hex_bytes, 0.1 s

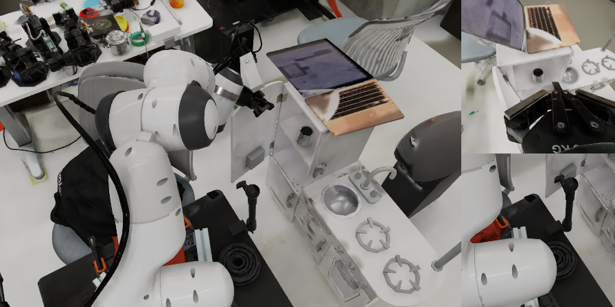R 129 981 835, 73 66 18, 23 1 -97, 0. Camera 1260, 0 83 55, 100 0 0

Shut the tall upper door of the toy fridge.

7A66F87A883379B7CFFF1
